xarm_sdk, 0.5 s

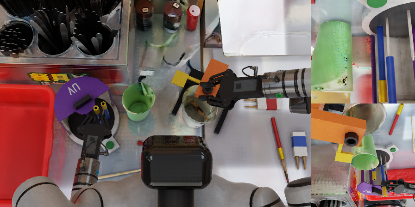R 270 -78 343, 12 84 -53, -99 14 0, 25. L 276 190 165, 98 -10 -18, 10 99 0, 11. Camera -62 38 1220, 33 0 -95, -1 -100 0
right.set_servo_cartesian([269.6, -77.9, 342.9, 179.6, 57.7, -98.7])
right.set_gripper_position(327)
left.set_servo_cartesian([276.4, 190.3, 165.0, -179.9, 79.7, 174.0])
left.set_gripper_position(141)

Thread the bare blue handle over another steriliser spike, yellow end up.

right.set_servo_cartesian([269.7, -77.9, 342.9, 179.5, 57.7, -98.7])
right.set_gripper_position(340)
left.set_servo_cartesian([276.5, 189.4, 154.1, -179.7, 79.7, 174.2])
left.set_gripper_position(0)
